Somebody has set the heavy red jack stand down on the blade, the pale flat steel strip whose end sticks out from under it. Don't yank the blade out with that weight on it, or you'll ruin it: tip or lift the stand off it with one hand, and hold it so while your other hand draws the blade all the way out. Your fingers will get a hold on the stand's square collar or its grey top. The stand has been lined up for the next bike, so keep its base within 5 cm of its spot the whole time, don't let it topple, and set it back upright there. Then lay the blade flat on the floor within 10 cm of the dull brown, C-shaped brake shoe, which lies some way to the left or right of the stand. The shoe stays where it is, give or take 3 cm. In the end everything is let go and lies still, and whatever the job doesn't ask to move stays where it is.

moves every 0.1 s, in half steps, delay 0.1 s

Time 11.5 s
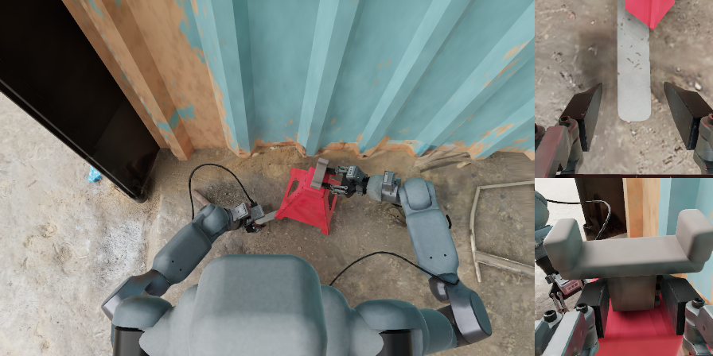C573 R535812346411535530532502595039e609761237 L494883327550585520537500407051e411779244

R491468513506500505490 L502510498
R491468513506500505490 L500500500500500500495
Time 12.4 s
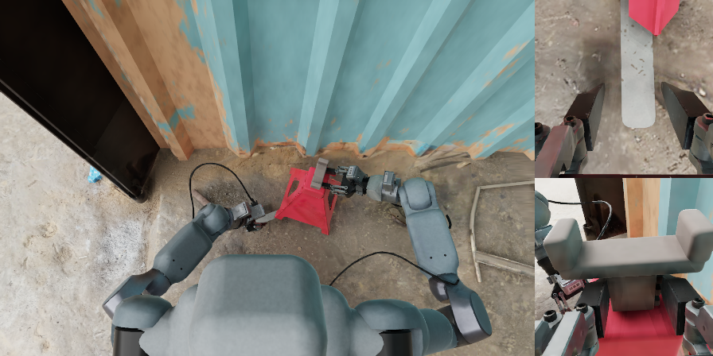C573 R535812346411535530532502595039e609761237 L494883328550584520537500407040e411779245

R491468513506500505490 L498502496500500500466
R491468513506500505490 L498500494498500500474
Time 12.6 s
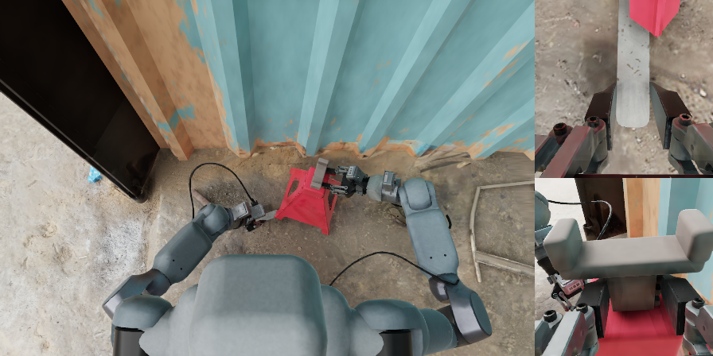C573 R535812346411535530532502595039e609761237 L494883328551584521537501407027e411779245

R491468513506500505490 L498500494498500500474
R491468513506500505490 L500502496498500500474
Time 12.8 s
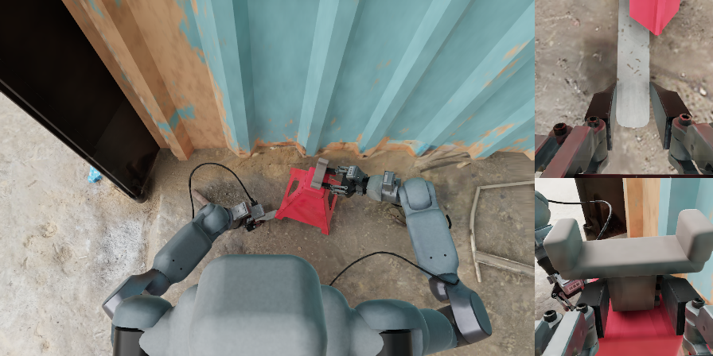C573 R535812346411535530532502595039e609761237 L494883328550584521537501407027e411779245

R491468513506500505490
R491468513506500505490
R491468513506500505490
R491468513506500505490
R491468513506500505490 L489496493
R491468513506500505490 L479492490
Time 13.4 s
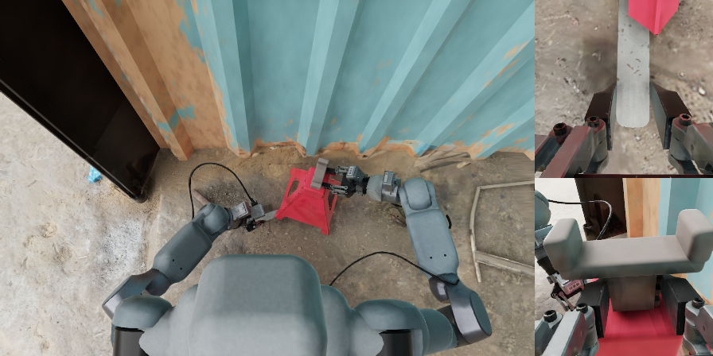C573 R535812346411535530532502595039e609761237 L494883327550584520537500407027e411779245

R491468513506500505490 L455490486
R491468513506500505490 L442490481
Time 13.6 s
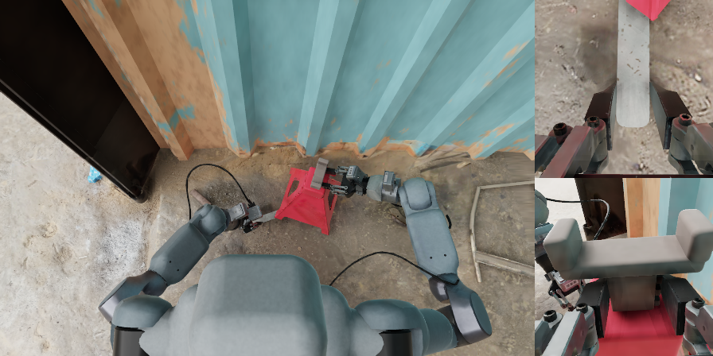C573 R535812346411535530532502595039e609761237 L490883326550584519537499407027e408778243

R491468513506500505490 L459494487
R491468513506500505490 L463494487
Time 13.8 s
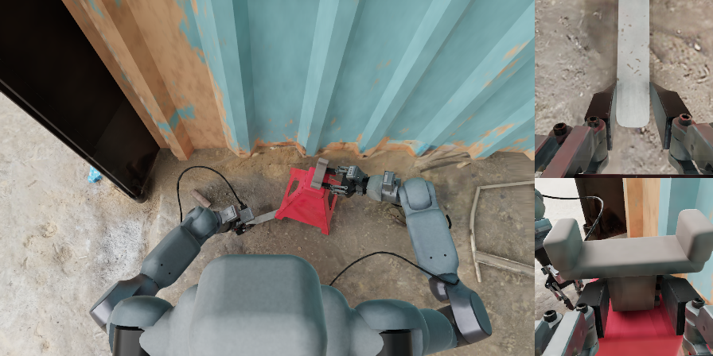C573 R535812346411535530532502595039e609761237 L484883324550585519537500407027e404776241

R491468513506500505490 L453490484
R491468513506500505490 L445496484
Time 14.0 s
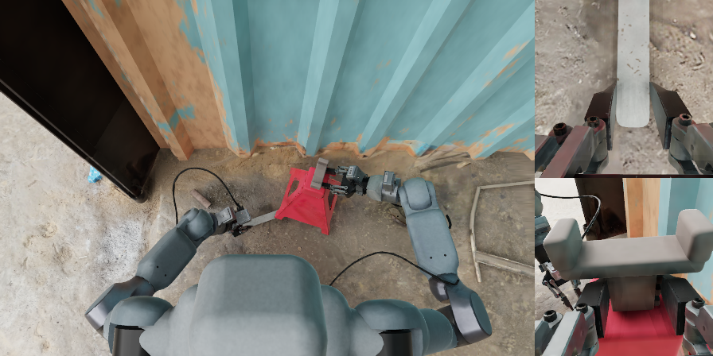C573 R535812346411535530532502595039e609761237 L480882322550584519537499407027e402775239

R491468513506500505490 L452492482
R491468513506500505490 L450490480
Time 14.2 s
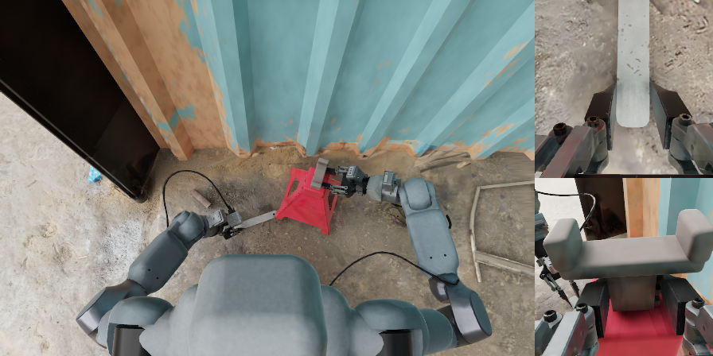C573 R535812346411535530532502595039e609761237 L474882320550585519537500407027e398773237

R491468513506500505490 L459496487
R491468513506500505490 L479490486
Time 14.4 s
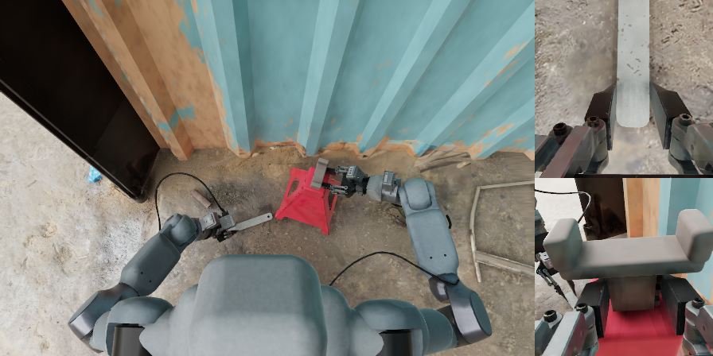C573 R535812346411535530532502595039e609761237 L468882318550585519537500407027e395771235

R491468513506500505490 L486482477502504498490
R491468513506500505490 L501478464502514500490
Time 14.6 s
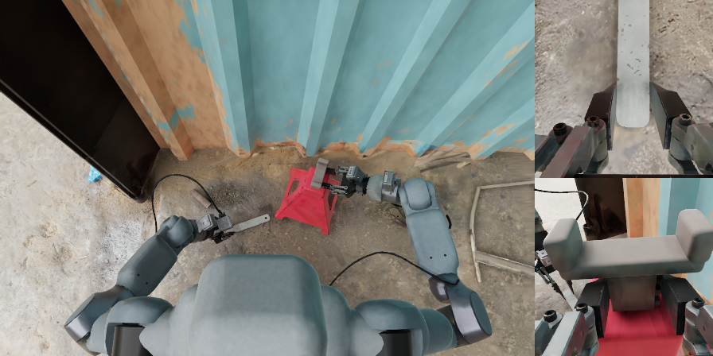C573 R535812346411535530532502595039e609761237 L466881316550584519537499407027e393770233

R491468513506500505490 L527470460502522500490
R493470513506500505490 L555462457502526496490
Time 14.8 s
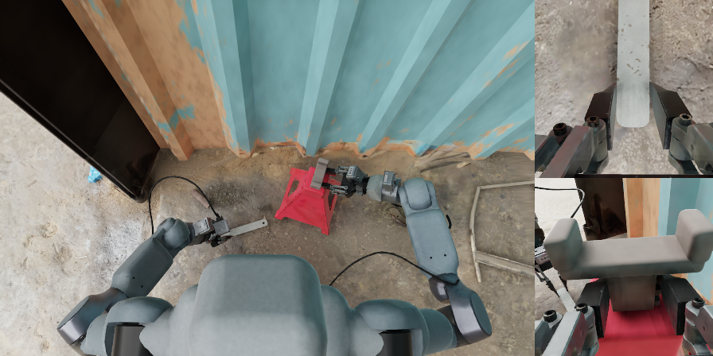C573 R535812346411535530532502595039e609761237 L466879312550585516531500405027e390768232

R493472513506500503490 L557464459502526498490
R493472513506500503490 L546470472502518498490
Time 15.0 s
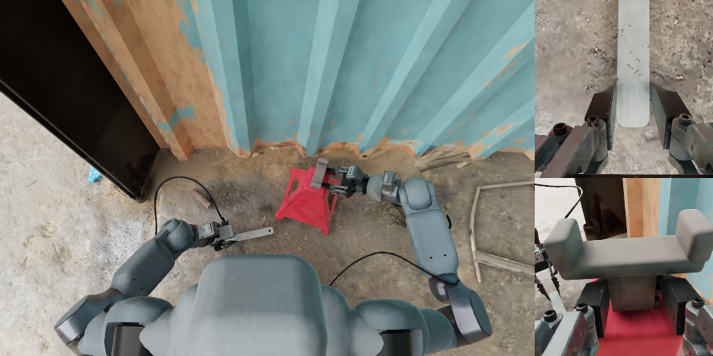C573 R535812346411535530532502595039e609761237 L471876307552585511522499403027e389767232

R493476511506498503490 L555472483502516498490
R493480509506498503490 L563476487502520500490
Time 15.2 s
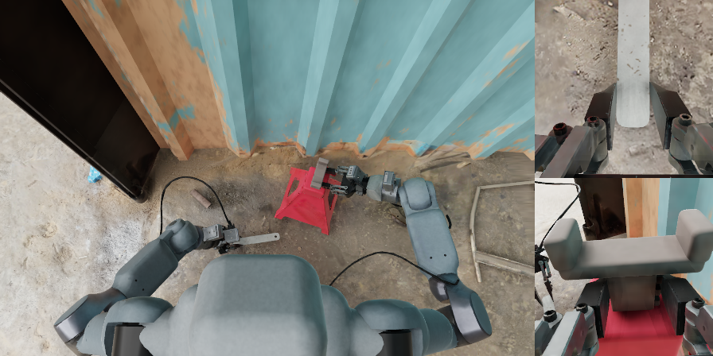C573 R535812346411535530532502595039e609761237 L475874303553585508516499401027e389767233

R493482511506500503490 L564474493502516496490
R495482514506500503490 L562478499502514498490
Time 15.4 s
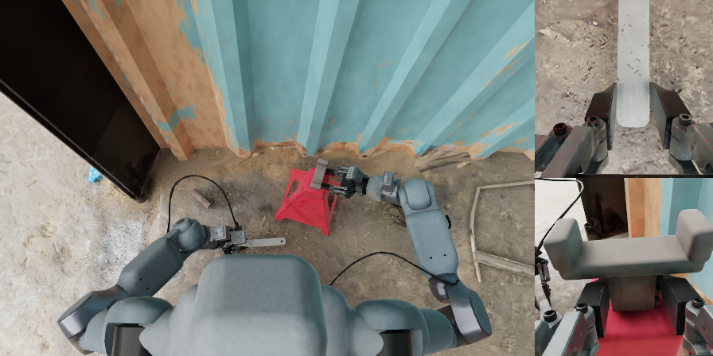C573 R535813345411535529532502595039e609761237 L481872302553585505510499400027e390768235

R495482512506500503490 L566484501502516500490
R495482510506500503490 L569480504504514496490
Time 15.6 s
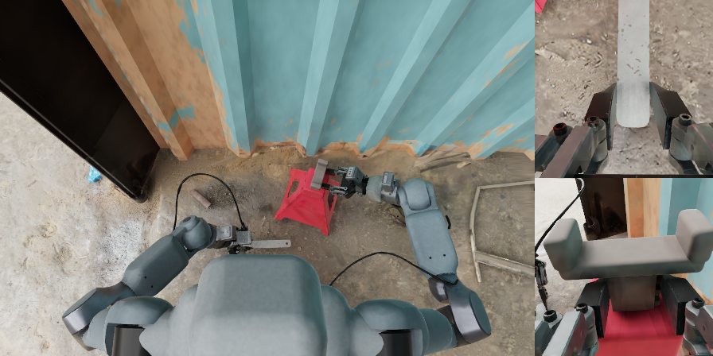C573 R535814345411535529532502595039e609761237 L486871301553585502505499400027e392769237

R495482510506500503490 L561484505502514498490
R495484510506500503490 L566486503502516500490
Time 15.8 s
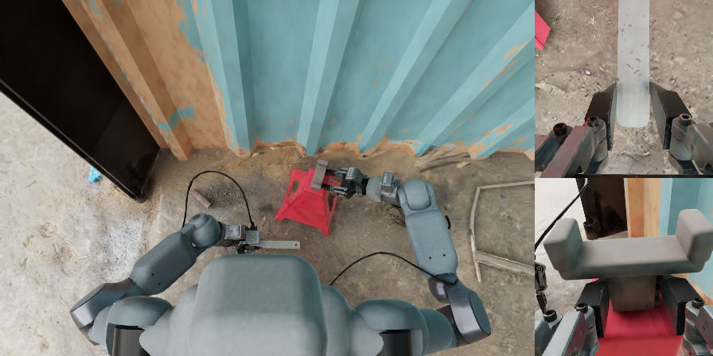C573 R535814345411535529532502595039e609761237 L493870301554584499500499400027e396771240

R495486510 L563482505502514498490
R495486510 L550486502500512498490
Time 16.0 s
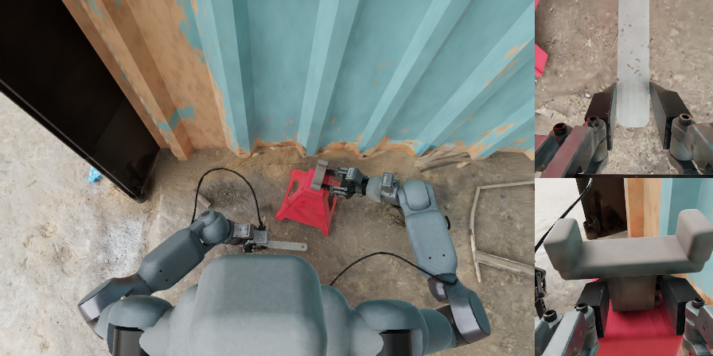C573 R535815345411535529532502595039e609761237 L500868301554584497494500400027e399773244

R493484511 L545490506502510500490
R493482511 L546488504502510498490
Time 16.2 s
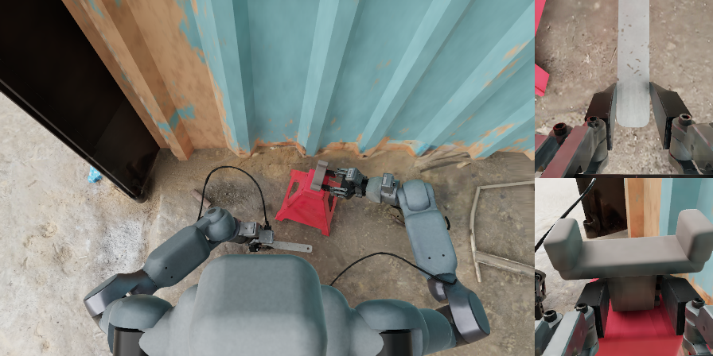C573 R535815345411535529532502595039e608761237 L504868301553584494491499400027e401774246

R495482510 L536490503502508498490
R495482512 L526494504502506500490
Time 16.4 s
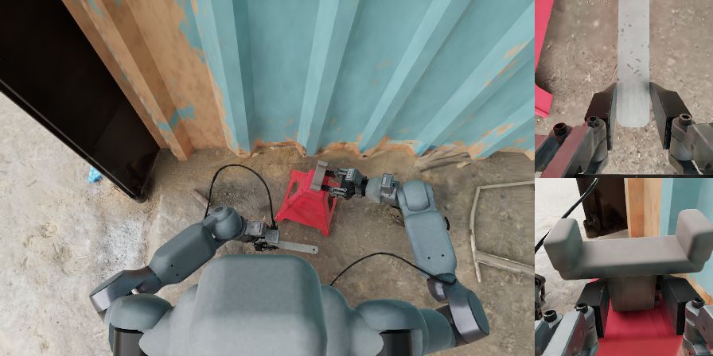C573 R535816345411535529532502595039e608762237 L508867301554584493488500401027e404775248

R495484510504500502490 L516494503
R495488510 L508496503
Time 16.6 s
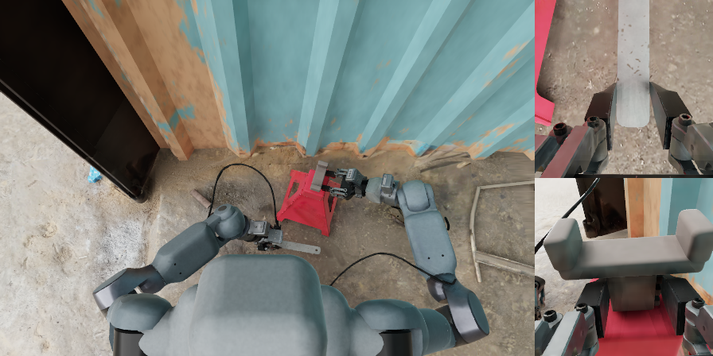C573 R535816345411535529532502595039e608762237 L510866300553584492486500401027e405776249

R495490510 L502498504
R495494508 L502496504
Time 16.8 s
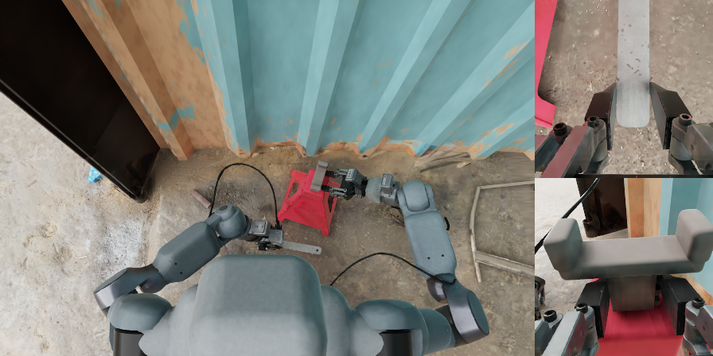C573 R535816345411535529532502595039e608762237 L510867301553584492486500401027e405776250

R497498508 L504496504
R498502506502500500490 L504496504
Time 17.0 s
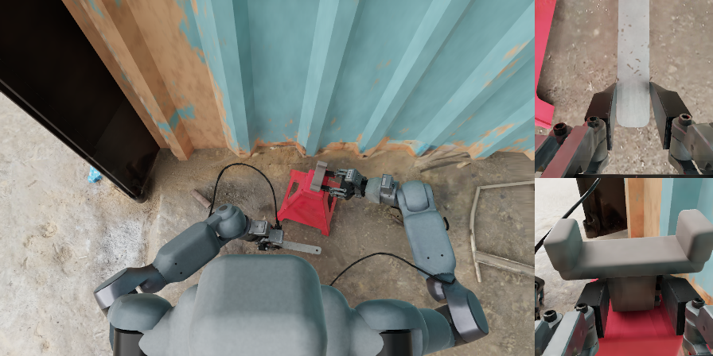C573 R535817345411534529532501595039e608762237 L510867301553584492486500401027e405776250

R500506506 L502496504
R500510504 L502496502
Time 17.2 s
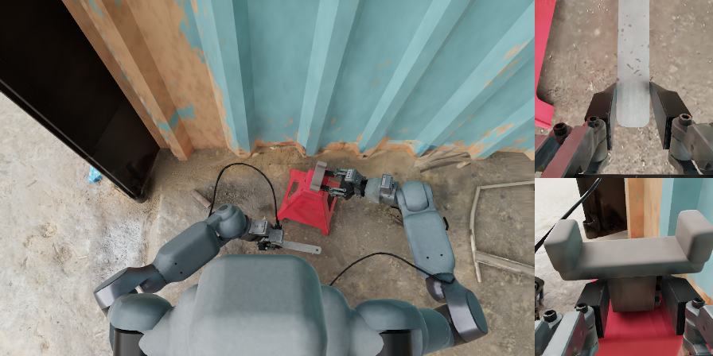C573 R535817345411534529532501595039e608762238 L510866301553584492486500401027e405776250

R500510504
R502508502
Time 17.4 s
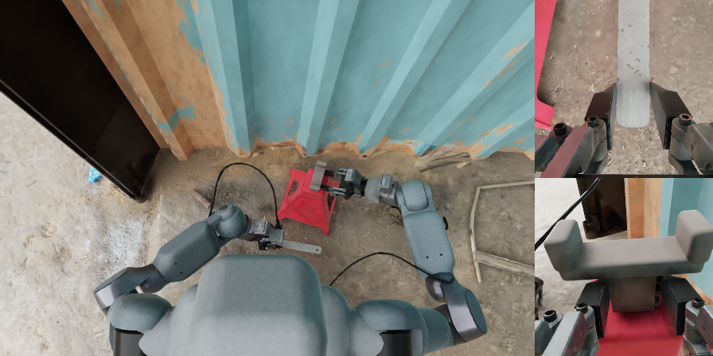C573 R534817345411534530532500595039e607762238 L511866301553584492485500401027e405776250

R502508502
R502508502
R502508502
R502508502
R502508500
R502508500
R502508500
R502508500500500498532
R502508500500500498532
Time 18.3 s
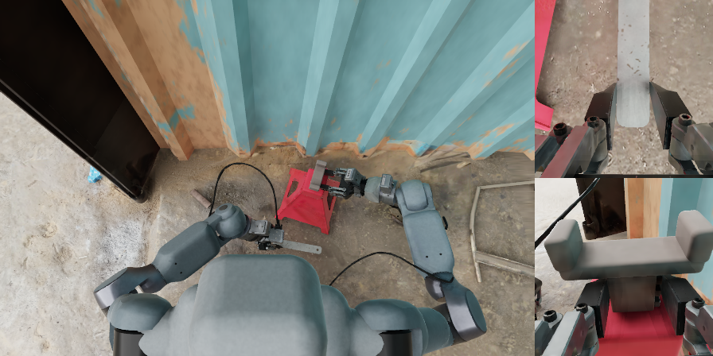C573 R534817346411533530532500595041e607763238 L511866301553584492485500401027e405776250

R502508498500500498528
R501510492498500498510
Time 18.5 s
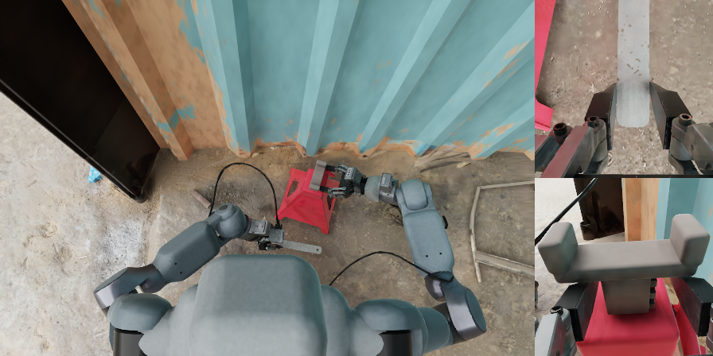C573 R534816347411533530532499595064e607763238 L511866301553584492485500401027e405776250

R517508487
R535502483
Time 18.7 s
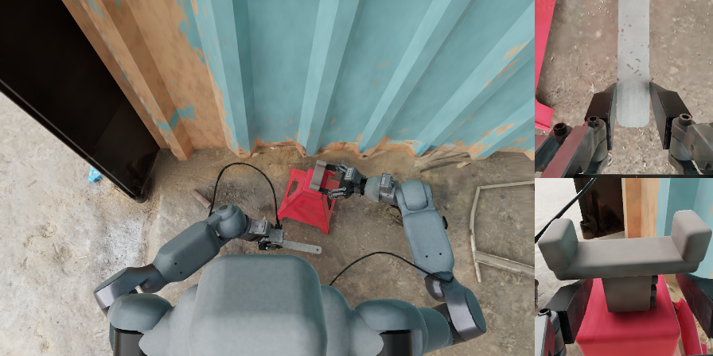C573 R535817346411534530532500595070e607762238 L511866301553584492485500401027e405776250

R557496481
R568496476
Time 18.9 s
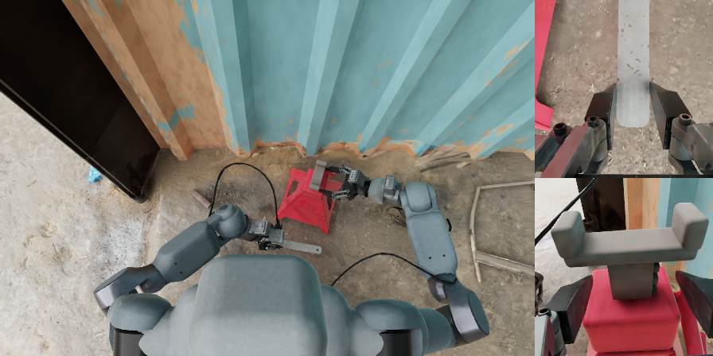C573 R539817345411534530532500595070e609761237 L511866301553584492485500401027e405776250

R558506469497500492500
R541514465495498486500
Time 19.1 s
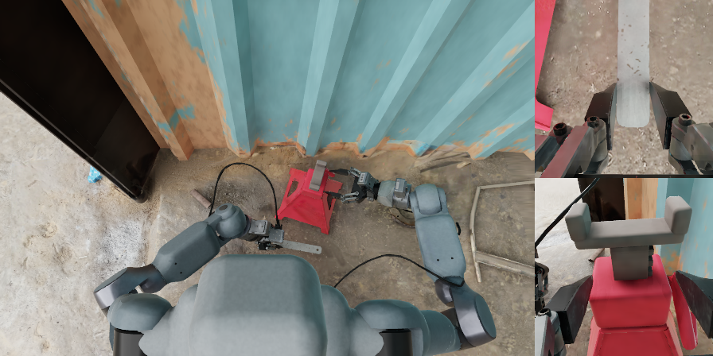C573 R545816342411535530532500595070e611759235 L511866301553584492485500401027e405776250

R518524450494496476500
R509532441493496466500
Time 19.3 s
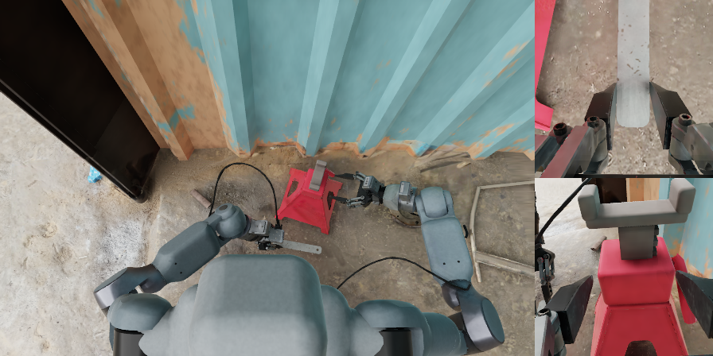C573 R549819338414541529532500595070e614755232 L511866301553584492485500401027e405776250

R498532432491492467495
R495530434491492467495
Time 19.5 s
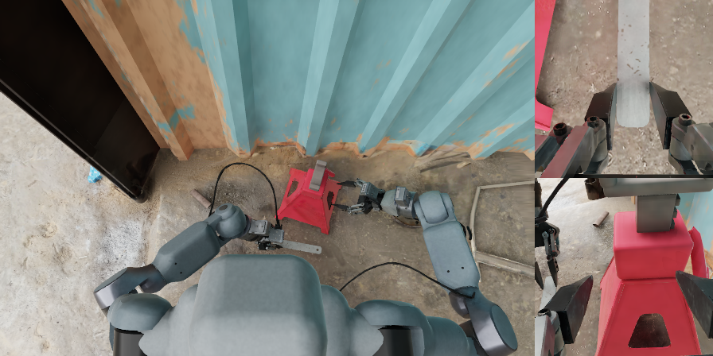C573 R550823332419553527530499595069e618751228 L511866301553584492485500401027e405776250

R493536436491492467494
R489536435491492469500
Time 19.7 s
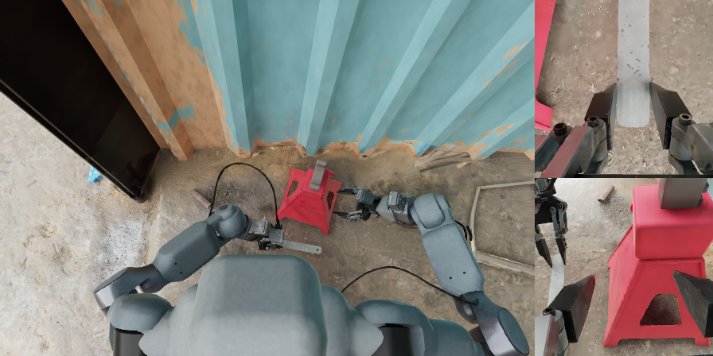C573 R551827326426564523528498596066e621746226 L511866301553584492485500401027e405776250

R487540437491494469495
R483544437491494469500
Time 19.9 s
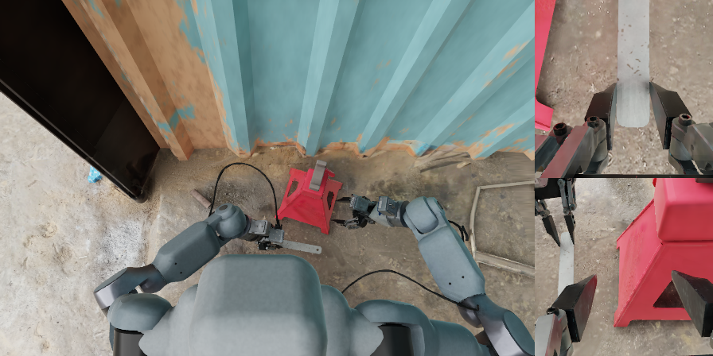C573 R550831321434573520526498596063e623743225 L511866301553584492485500401027e405776250

R482526457494494480500
R479528464495494484500
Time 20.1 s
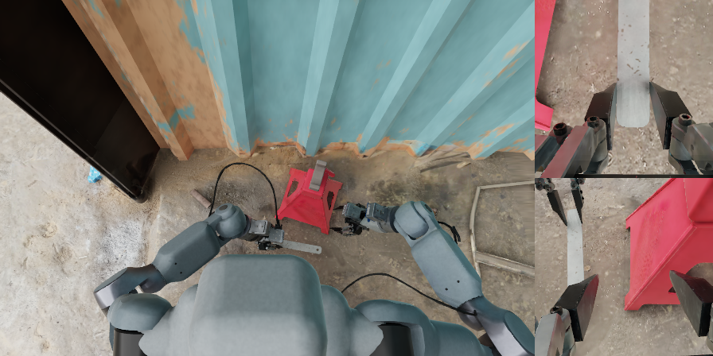C573 R549835315442580517525498597061e623742224 L511866301553584492485500401027e405776250

R483546461494496478500
R473546458494496480500
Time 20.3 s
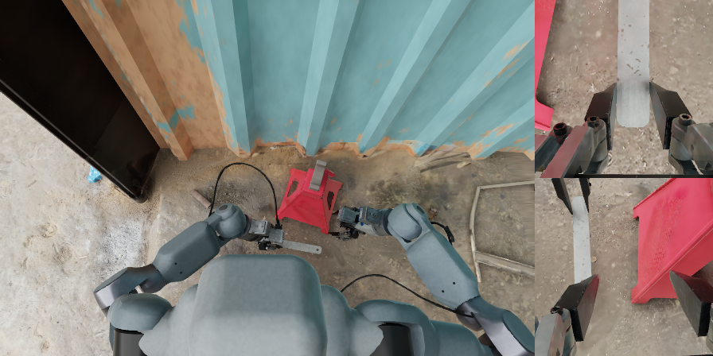C573 R548839312448584514523498597060e623743224 L511866301553584492485500401027e405776250

R469546460494496480493
R469548464494496478493
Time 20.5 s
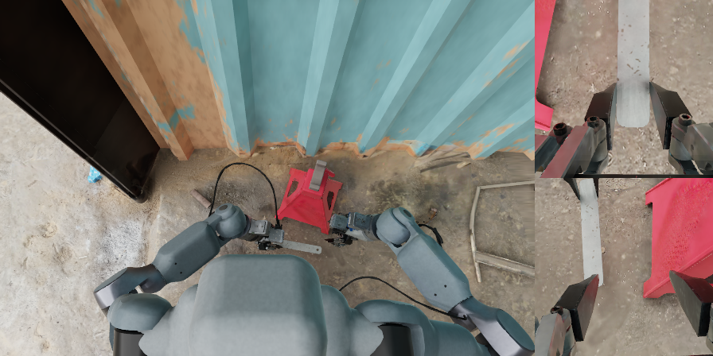C573 R546845307455588512522498598059e621745225 L511866301553584492485500401027e405776250

R467544465495496482495
R476524480497496490500
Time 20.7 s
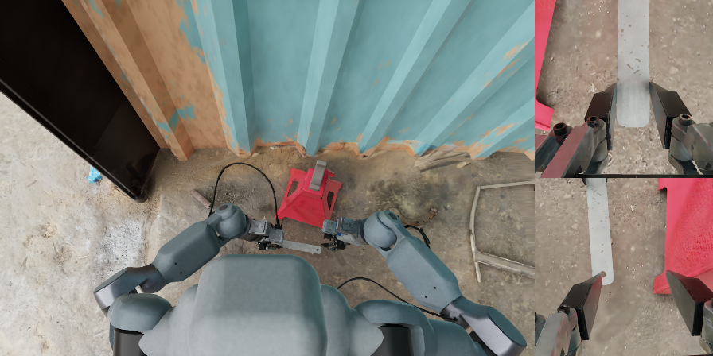C573 R543850304462592509521499598054e619748226 L511866301553584492485500401027e405776250

R483520483497498490500
R487524485497498488500
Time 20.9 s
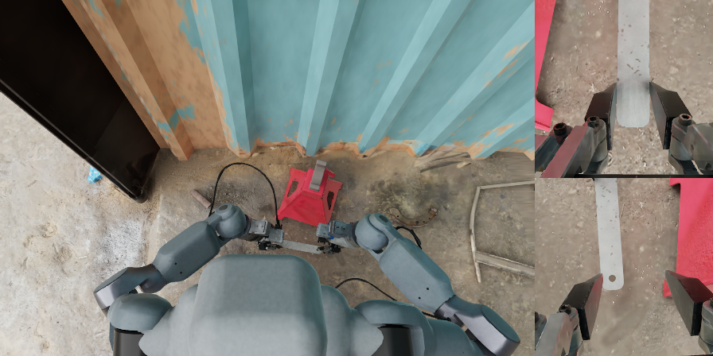C573 R542853302465593508520499598054e618751227 L511866301553584492485500401027e405776250

R480522480497496490500
R489518485497498492500
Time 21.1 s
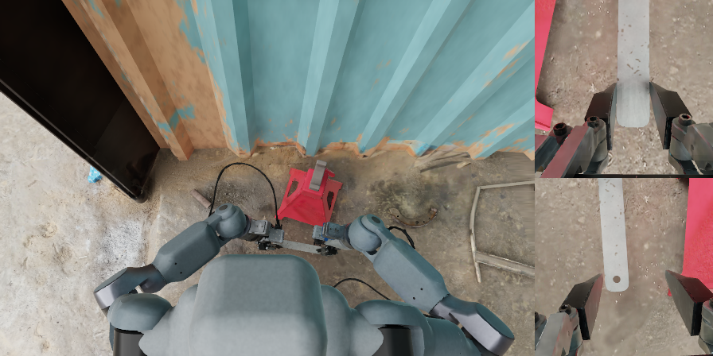C573 R540855300469595507519499598054e616753228 L511866301553584492485500401027e405776250

R491514487498498494500
R493512491
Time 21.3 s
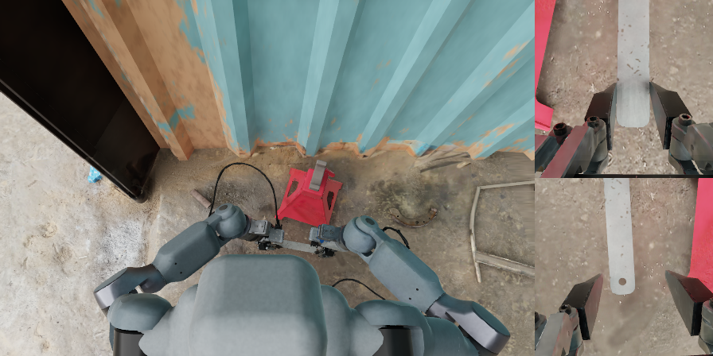C573 R539857299472596506518499598054e615754229 L511866301553584492485500401027e405776250

R493512491498500496500e481520491
R497514492498500494500e479522490
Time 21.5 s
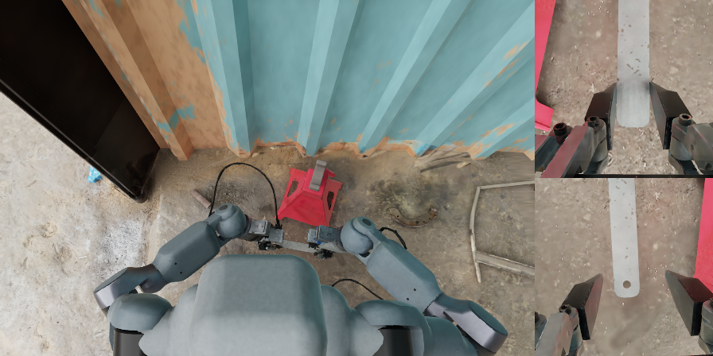C573 R538858298473596506518499598054e614755229 L511866301553584492485500401027e405776250

R493512489498500494500
R499510492
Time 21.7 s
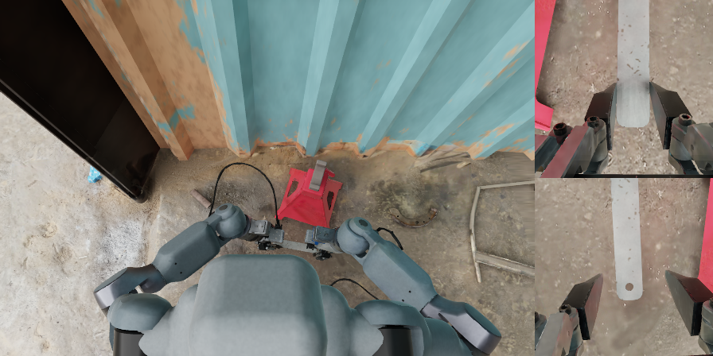C573 R538859298475597505518499598054e612758228 L511866301553584492485500401027e405776250

R495506492
Re494506495
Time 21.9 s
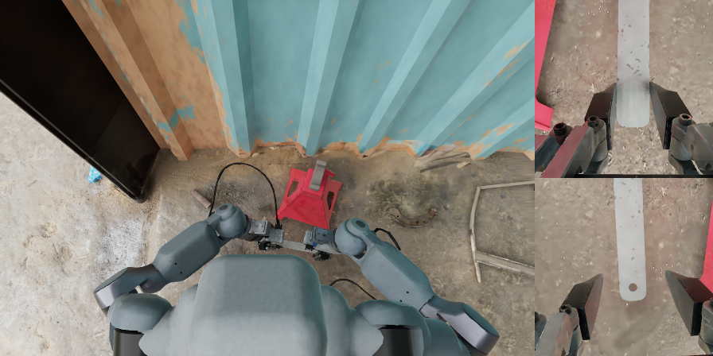C573 R537860297476597505518500598054e612758228 L511866301553584492485500401027e405776250

hold
hold
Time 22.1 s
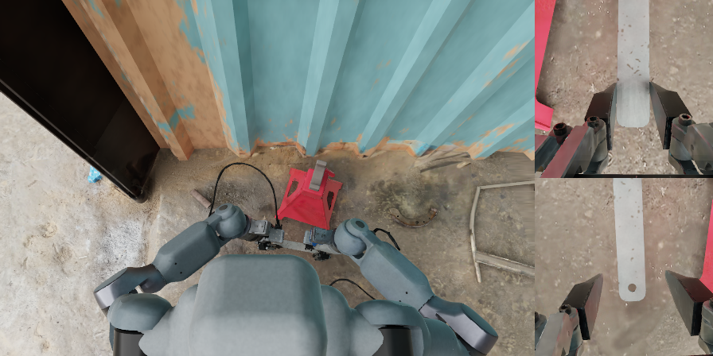C573 R537860297476597505518499598054e611759227 L511866301553584492485500401027e405776250

hold
hold
